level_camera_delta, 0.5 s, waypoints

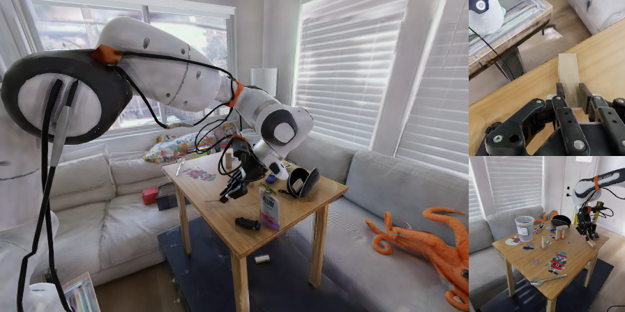R -41 363 534, -69 72 -5, -5 2 100, 25. Camera 402, -1 39 92, 100 2 0

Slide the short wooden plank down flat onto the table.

R493518504502499503475
